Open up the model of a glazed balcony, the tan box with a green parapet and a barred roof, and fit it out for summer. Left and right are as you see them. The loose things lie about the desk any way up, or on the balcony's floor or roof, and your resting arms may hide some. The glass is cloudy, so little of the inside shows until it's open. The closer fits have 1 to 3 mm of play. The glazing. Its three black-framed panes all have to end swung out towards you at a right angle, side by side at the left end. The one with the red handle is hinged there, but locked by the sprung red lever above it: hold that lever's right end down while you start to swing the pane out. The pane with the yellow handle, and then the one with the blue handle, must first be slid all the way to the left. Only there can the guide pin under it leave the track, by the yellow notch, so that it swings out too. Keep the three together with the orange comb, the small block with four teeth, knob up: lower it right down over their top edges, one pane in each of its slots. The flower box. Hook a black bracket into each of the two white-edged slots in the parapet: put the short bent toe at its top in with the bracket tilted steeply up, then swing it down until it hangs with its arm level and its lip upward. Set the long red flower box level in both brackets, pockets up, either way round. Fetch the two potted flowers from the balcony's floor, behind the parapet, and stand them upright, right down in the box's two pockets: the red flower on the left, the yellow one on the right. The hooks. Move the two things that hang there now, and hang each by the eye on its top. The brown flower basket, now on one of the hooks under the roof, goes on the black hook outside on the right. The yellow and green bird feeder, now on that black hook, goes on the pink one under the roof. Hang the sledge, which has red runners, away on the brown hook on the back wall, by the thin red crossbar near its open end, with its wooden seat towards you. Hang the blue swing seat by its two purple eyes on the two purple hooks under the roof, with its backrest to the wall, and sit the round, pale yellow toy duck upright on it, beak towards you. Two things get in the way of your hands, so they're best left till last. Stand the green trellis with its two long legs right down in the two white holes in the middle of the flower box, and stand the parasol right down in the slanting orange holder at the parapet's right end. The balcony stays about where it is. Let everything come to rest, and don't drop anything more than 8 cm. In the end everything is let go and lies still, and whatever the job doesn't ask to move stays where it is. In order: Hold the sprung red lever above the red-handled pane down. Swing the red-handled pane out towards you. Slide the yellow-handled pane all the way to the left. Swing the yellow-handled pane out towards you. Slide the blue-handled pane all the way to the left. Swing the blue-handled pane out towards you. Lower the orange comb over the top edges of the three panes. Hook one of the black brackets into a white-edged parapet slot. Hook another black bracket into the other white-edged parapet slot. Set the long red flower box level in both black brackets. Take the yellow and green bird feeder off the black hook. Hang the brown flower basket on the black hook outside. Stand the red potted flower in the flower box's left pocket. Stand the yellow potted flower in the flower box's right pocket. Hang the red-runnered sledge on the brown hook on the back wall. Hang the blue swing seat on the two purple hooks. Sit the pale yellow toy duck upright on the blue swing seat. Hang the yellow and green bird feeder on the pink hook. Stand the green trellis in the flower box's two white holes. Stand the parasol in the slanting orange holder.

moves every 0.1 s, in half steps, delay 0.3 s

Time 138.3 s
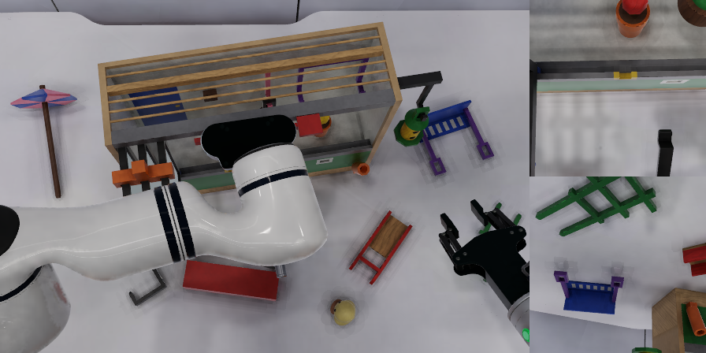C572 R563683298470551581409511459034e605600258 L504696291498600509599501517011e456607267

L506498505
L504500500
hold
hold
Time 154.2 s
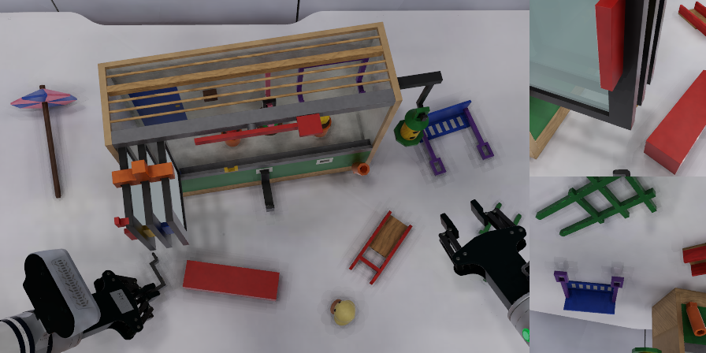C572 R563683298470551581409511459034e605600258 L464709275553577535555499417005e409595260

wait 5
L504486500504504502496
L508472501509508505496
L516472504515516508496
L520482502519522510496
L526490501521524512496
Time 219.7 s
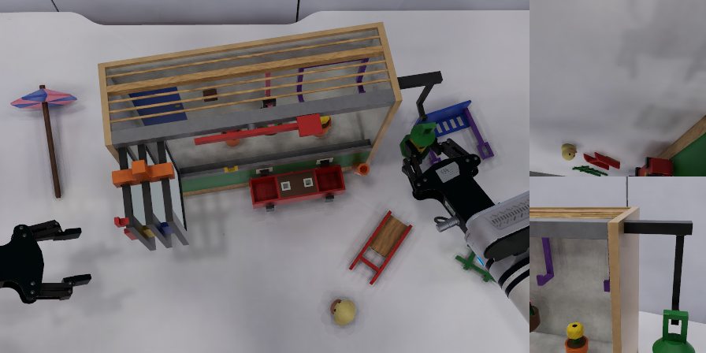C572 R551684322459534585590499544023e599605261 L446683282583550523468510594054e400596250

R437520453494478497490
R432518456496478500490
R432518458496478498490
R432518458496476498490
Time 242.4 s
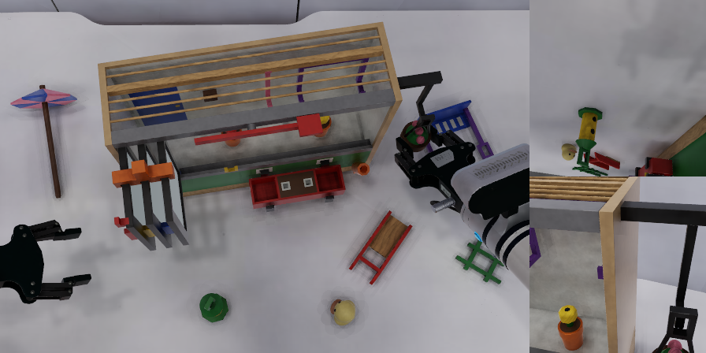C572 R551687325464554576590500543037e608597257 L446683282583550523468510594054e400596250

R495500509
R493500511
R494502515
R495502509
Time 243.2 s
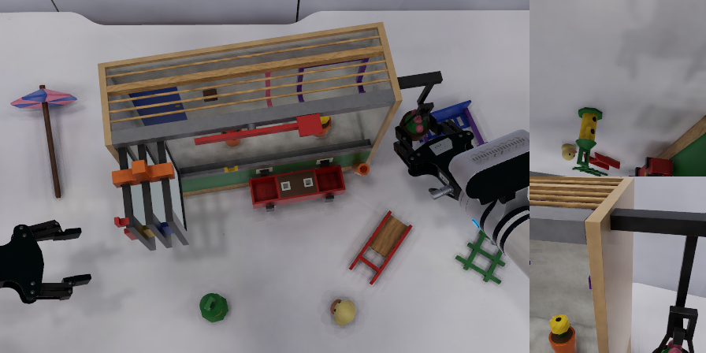C572 R551687329464554577591500542037e607597258 L446683282583550523468510594054e400596250

R496510498
R498510498
R496508498
R496506498
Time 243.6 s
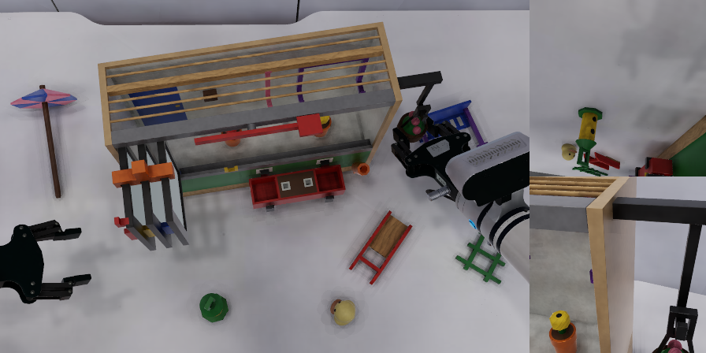C572 R551689329464553576590500543037e606598258 L446683282583550523468510594054e400596250

R496504498
R498504496
R498504496
R498504496
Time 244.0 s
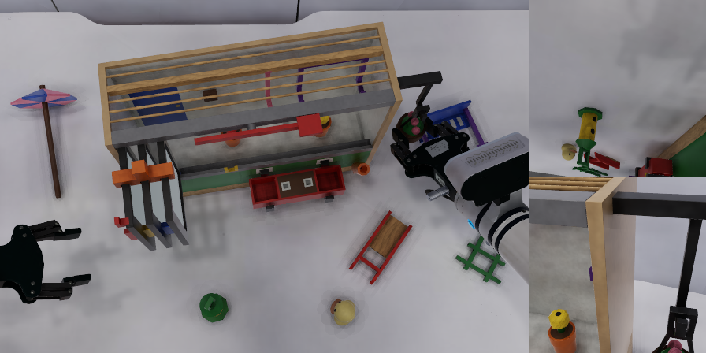C572 R551690329464553577590500543037e606599258 L446683282583550523468510594054e400596250

R498504498
R500500500
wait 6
R500500500502500500518
R500500500502500500518
R498500500500500500514
R498496504
R498496502
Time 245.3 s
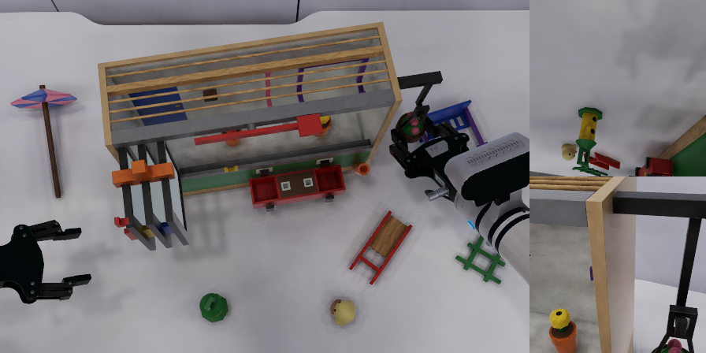C572 R551690329464554576590500543046e606599258 L446683282583550523468510594054e400596250

hold
hold
hold
hold
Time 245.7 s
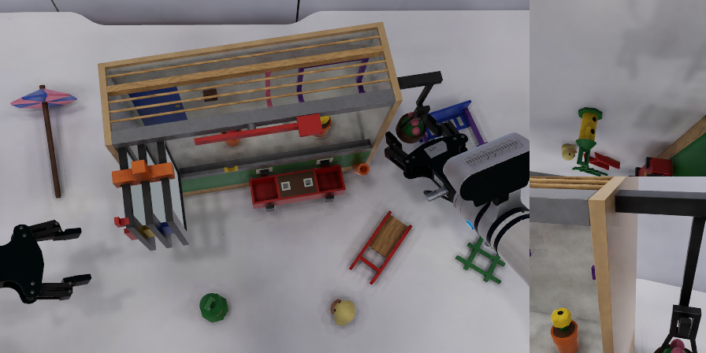C572 R550690329464554576590500543053e606599258 L446683282583550523468510594054e400596250

R502498498
R502496496
R505496492
R505494491
R508492487
R508490487
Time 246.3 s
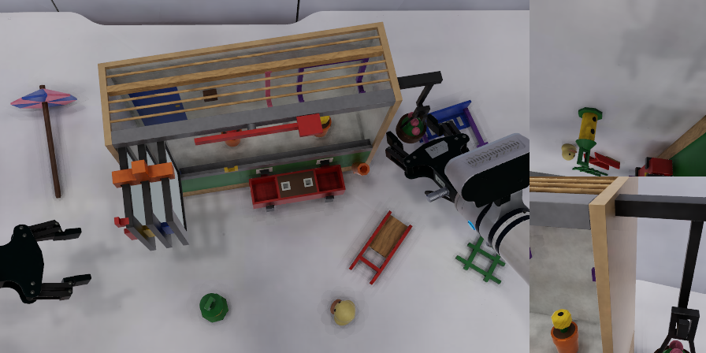C572 R550689328464553576590500543053e606599258 L446683282583550523468510594054e400596250

R509490477
R505490470
R490494461498504502500
R473498457496508502500
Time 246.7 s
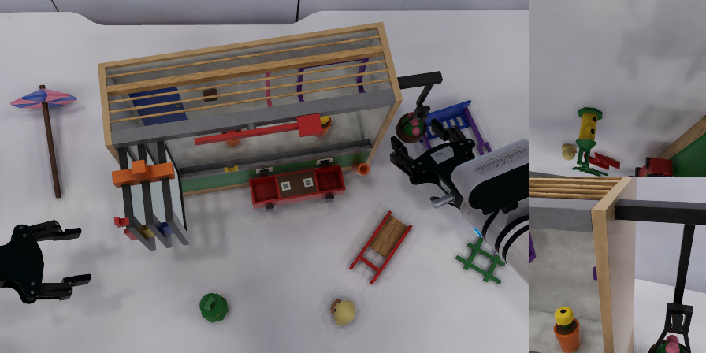C572 R552688325464553576590500543053e608597257 L446683282583550523468510594054e400596250

R446502462494508503500
R427502470493506505500
R441498483495502506500
R441500489496502504500
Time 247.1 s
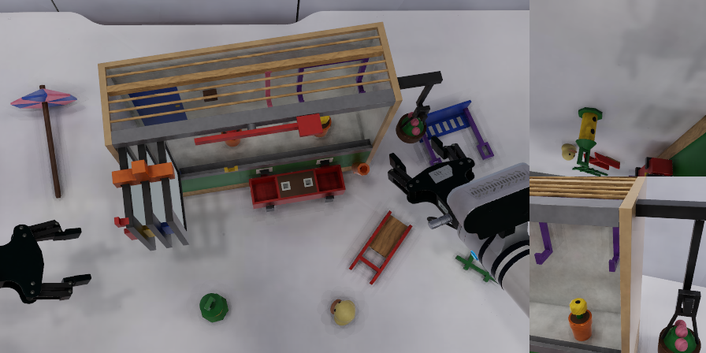C572 R549686318467555577592500540053e608598256 L446683282583550523468510594054e400596250

R434500497498504500500
R417498491498502504500e450538516
R417500491496502504500e448538514
R421502491496504502500
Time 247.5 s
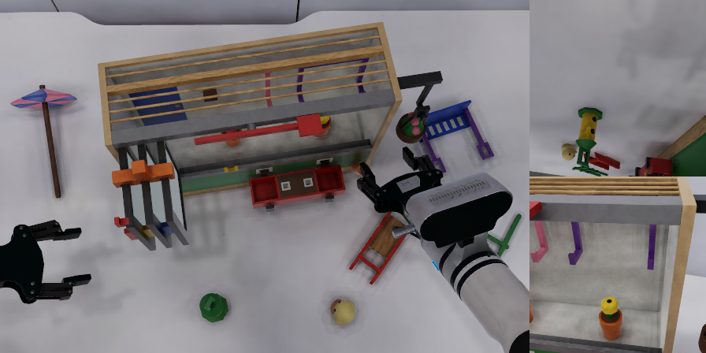C572 R539686316469556577593502536053e602603259 L446683282583550523468510594054e400596250

R416502493496504502500
R440502493
R440502495
R436506499498504500500
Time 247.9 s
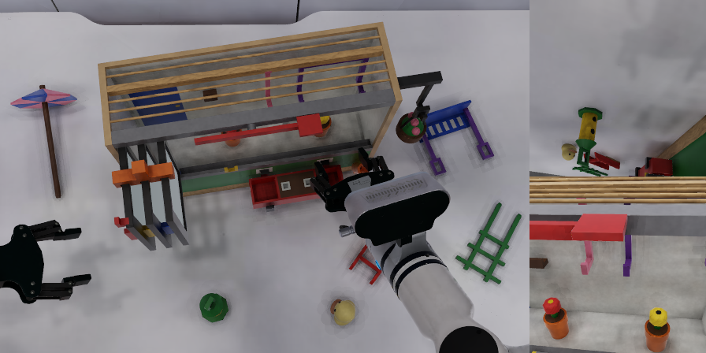C572 R524686315471557577594503533053e591610263 L446683282583550523468510594054e400596250

R416504495
R439504491
R446504494500500498500
R450504500502504496500
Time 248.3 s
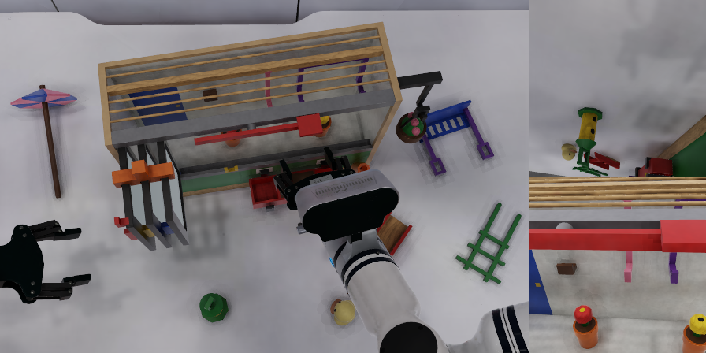C572 R513687316473558577595503531053e581614265 L446683282583550523468510594054e400596250

R438504493
R451506492500500500500
R462504496
R476500497
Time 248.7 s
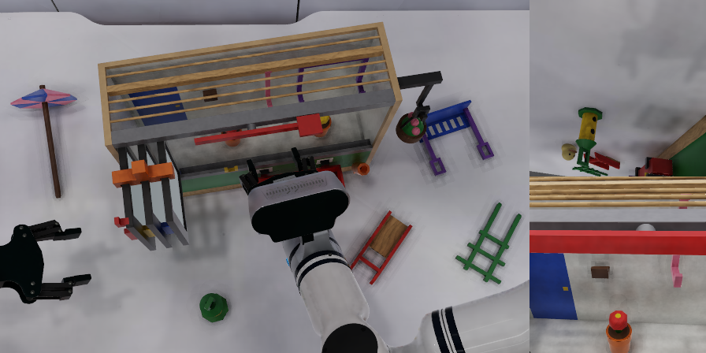C572 R503687316475558578596502529053e570617265 L446683282583550523468510594054e400596250

R482502502500500498500
R485504506
R481504506
R481504506500500500500
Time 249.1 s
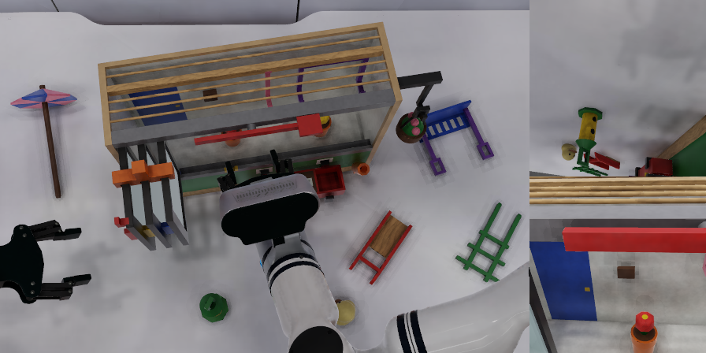C572 R497688316476558578596501529053e563619264 L446683282583550523468510594054e400596250

R483504506
R481504504502500500500
R486504502
R488502499e485494504
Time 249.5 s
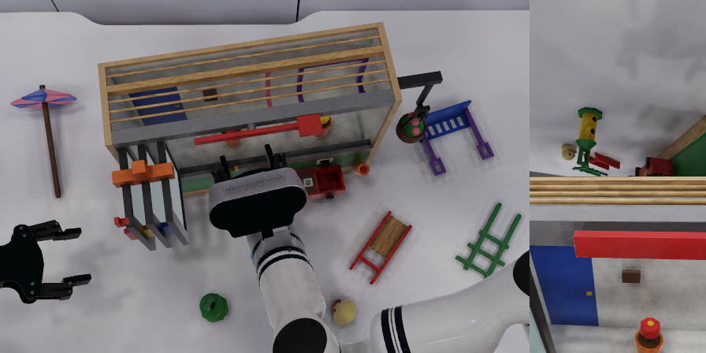C572 R495689318477558578596500528053e560619263 L446683282583550523468510594054e400596250

R492500497e489492507
R494498499
hold
hold
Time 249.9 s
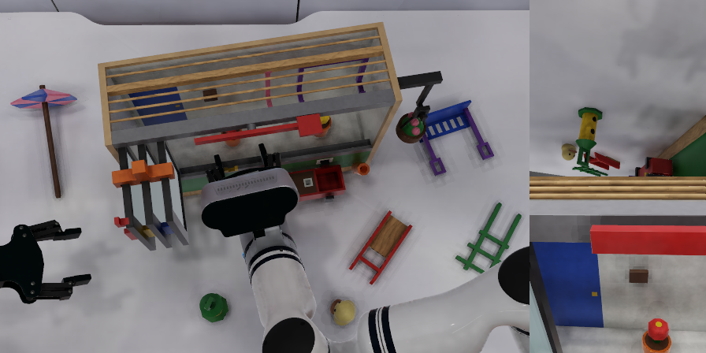C572 R493690318477557579596500528053e558619263 L446683282583550523468510594054e400596250

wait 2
R497500506
R497502512
R491506525
R488510537
R488510533
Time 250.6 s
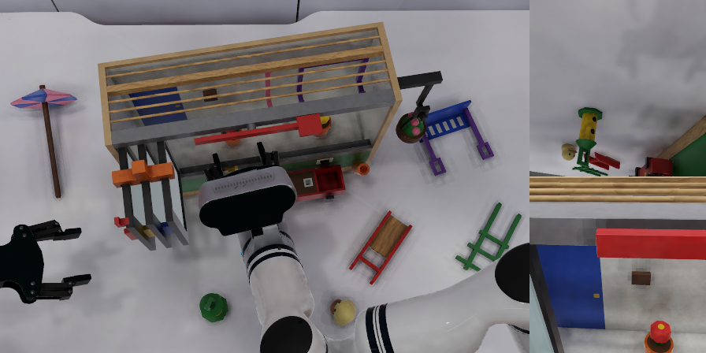C572 R493689319477557579596500528053e557618264 L446683282583550523468510594054e400596250

R489512525
R490514519
R490514517
R492512513e483492504
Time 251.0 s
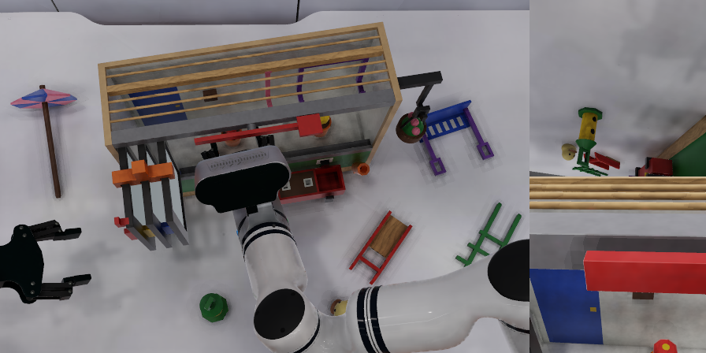C572 R491691325478557579596500528053e555617264 L446683282583550523468510594054e400596250

R493508509e483490504
R493502505
R496500502
R498502498500500500464
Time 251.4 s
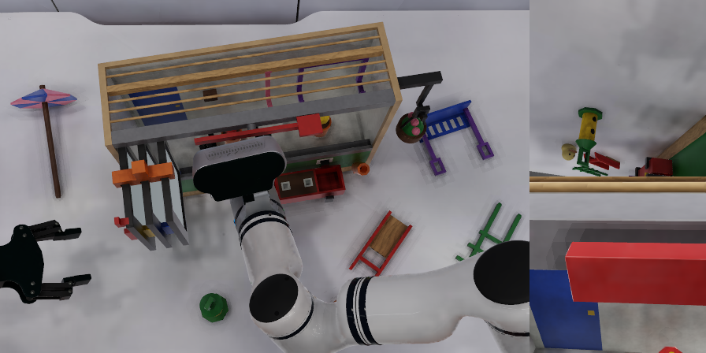C572 R490694329478557579596500528053e552617264 L446683282583550523468510594054e400596250

R498500500500500500464
R498500500500500500474
R500500500500500500490
R500500500500500500490
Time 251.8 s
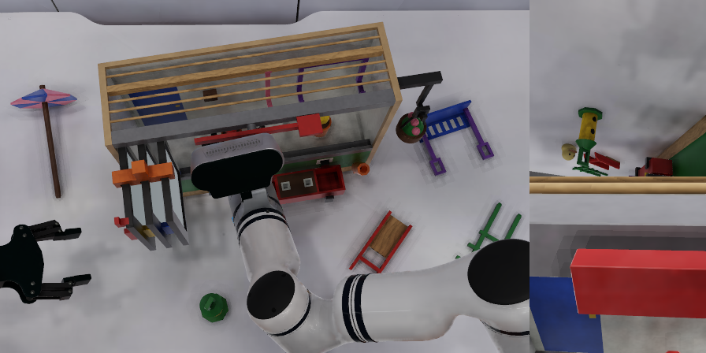C572 R490694329477557579596500528035e551616264 L446683282583550523468510594054e400596250

R500500500500500500490
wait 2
R500496496
R501490494
R503482490
R507476491
R508470487
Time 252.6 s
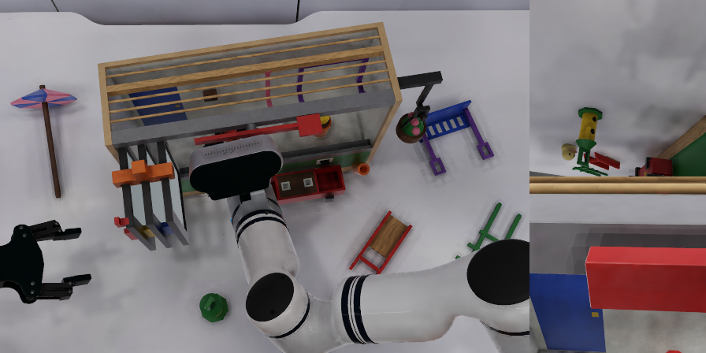C572 R489694328477557579596500528028e551616264 L446683282583550523468510594054e400596250

R508466485
R508464483
R508466483e506476517
R507480493e501482512
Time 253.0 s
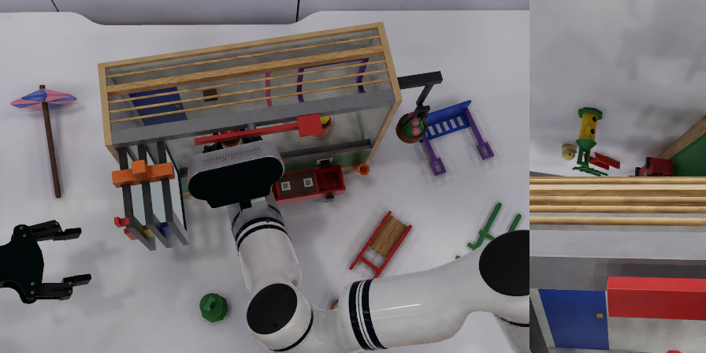C572 R490689325477557579596500528028e553614266 L446683282583550523468510594054e400596250

R504490502
R504496502
R502498502
R504498502
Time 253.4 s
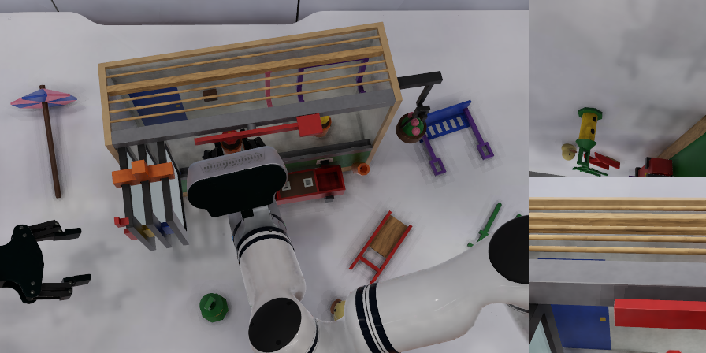C572 R490684322477557579596500528028e554612268 L446683282583550523468510594054e400596250

R504498502
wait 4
R506486487500496500490
R509472473498494500490
R521480470498482500490
R530492469498472500490
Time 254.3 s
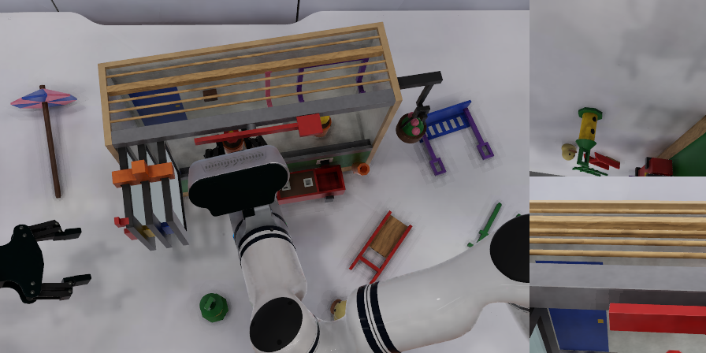C572 R491683321477557579596500528028e555611269 L446683282583550523468510594054e400596250

R539506474500468500490
R537512478502466502490
R536522486502470502490
R529522493502476502490
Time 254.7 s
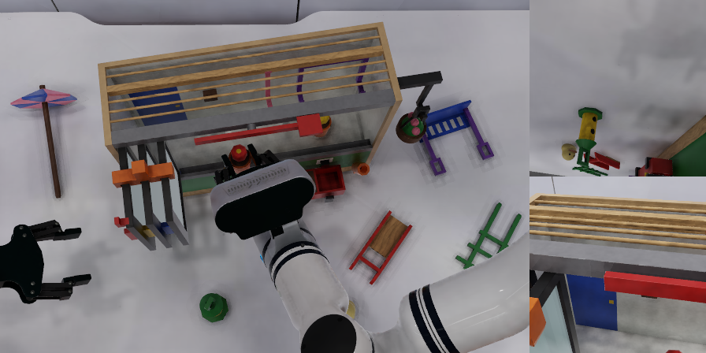C572 R494681314465558573590500543028e565607271 L446683282583550523468510594054e400596250

R523522497502482500490
R514520500502490500490
R506518501
R502518498500496500490
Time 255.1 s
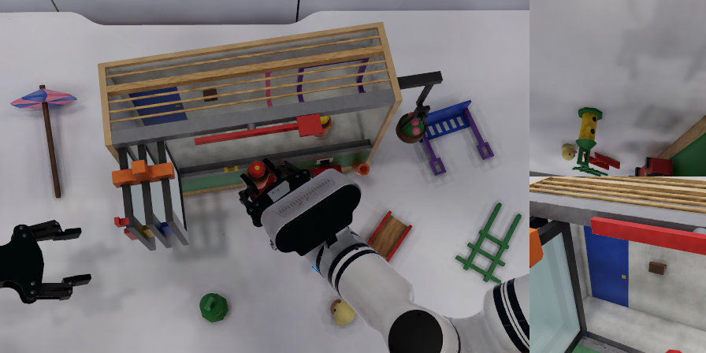C572 R499685310450557565579501561028e579604271 L446683282583550523468510594054e400596250

R499518494
R500516496
R498516496
R496514496500498502490
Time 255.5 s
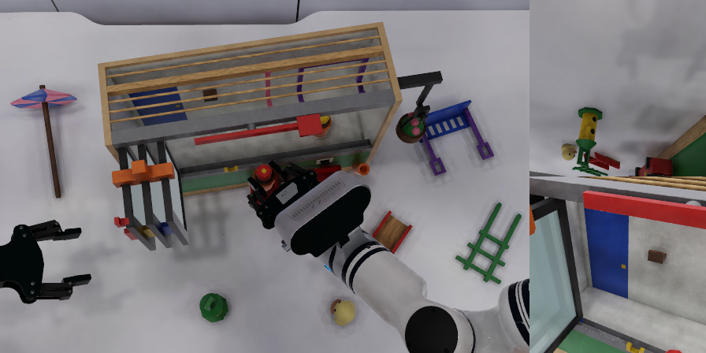C572 R501689311447556564577500564028e581606270 L446683282583550523468510594054e400596250

R496508496
R498504496
R496502496
R496502498
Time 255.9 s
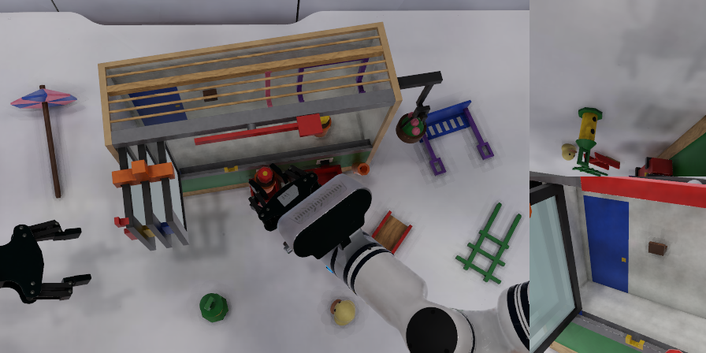C572 R501691311447556563577500564028e582607269 L446683282583550523468510594054e400596250

R496502498
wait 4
R500506498
R500512498
R500512498
R500512498
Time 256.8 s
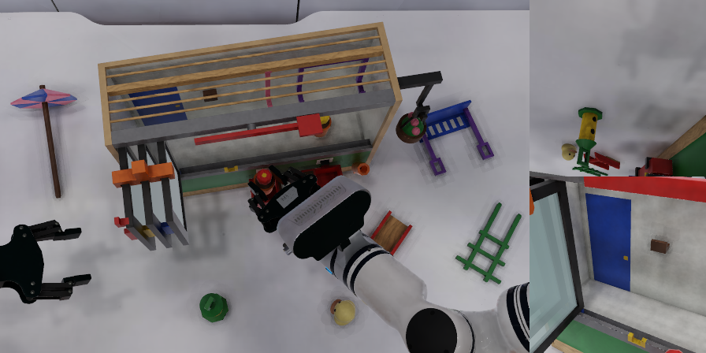C572 R501691310446556563576500565028e582608268 L446683282583550523468510594054e400596250

R500514498
R500512498
R500512498
R500514500
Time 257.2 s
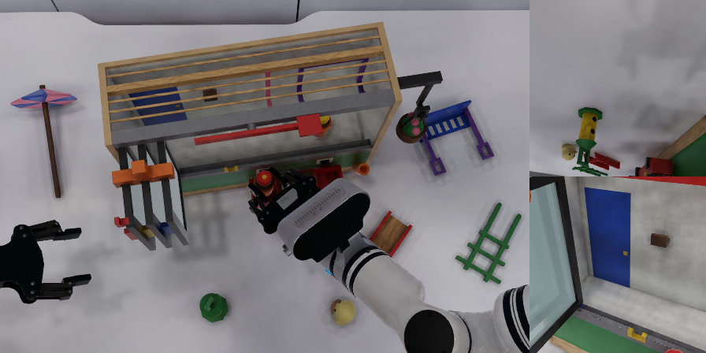C572 R501694310446556563576500564028e581609267 L446683282583550523468510594054e400596250

R500512498
R500510498
R500514498
R500510498
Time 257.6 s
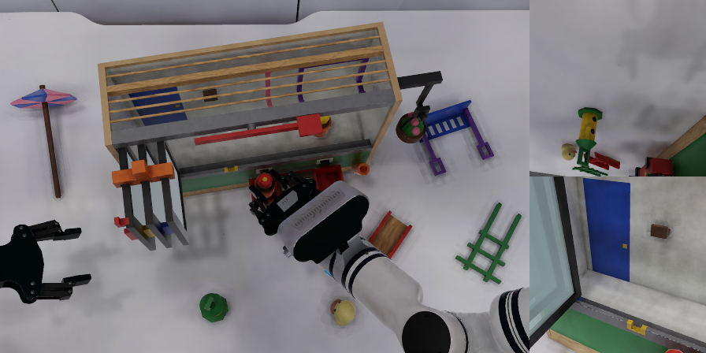C572 R501696310446556563576500564028e581611266 L446683282583550523468510594054e400596250

R498510498
R498510500
R500508498
R500504498
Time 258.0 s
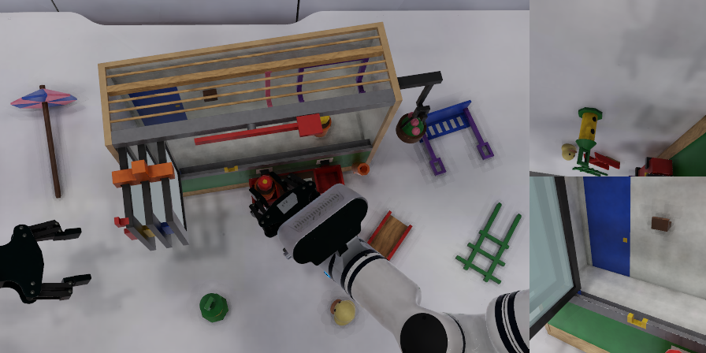C572 R501698310446556563576500564028e581613266 L446683282583550523468510594054e400596250

hold
hold
hold
hold
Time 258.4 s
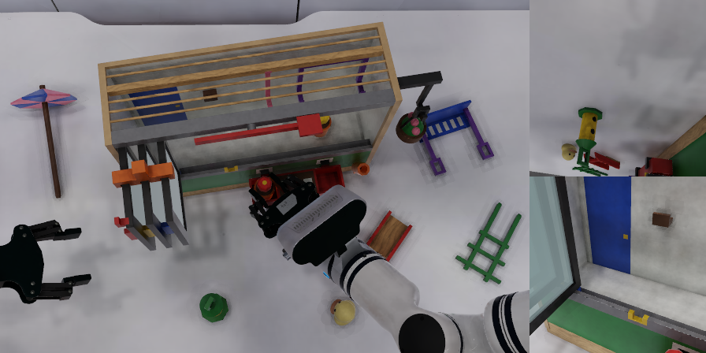C572 R501699310446556563576500565028e580613265 L446683282583550523468510594054e400596250

R500500500500498500516
R500500500500498500516
R502500502500500498512
R504500502
hold
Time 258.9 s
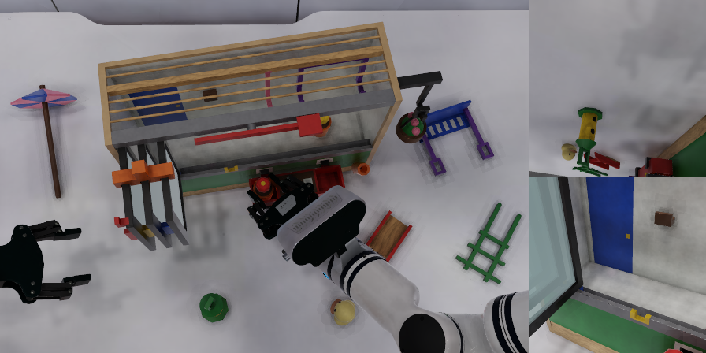C572 R501699310446556563576501565035e580613265 L446683282583550523468510594054e400596250

hold
hold
hold
hold
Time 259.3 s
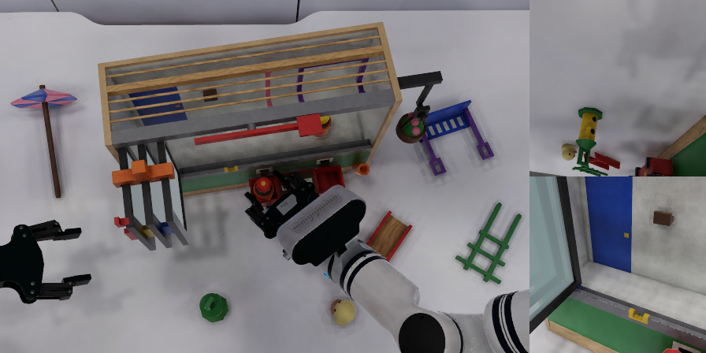C572 R501699310446556563576500565042e580613265 L446683282583550523468510594054e400596250

R502498498
R505496494
R507494495
R509492495
R511490491
R513490487
R521486488500506500500
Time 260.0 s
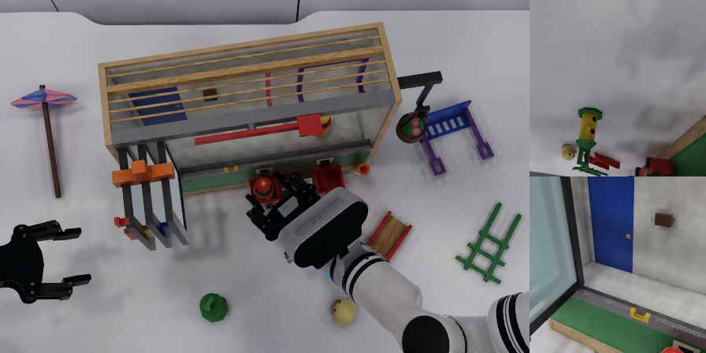C572 R501698309446556562576500565042e581612266 L446683282583550523468510594054e400596250

R527482489498508500500
R543474493494518497505
R559468497492528495505
R568458500492534495509
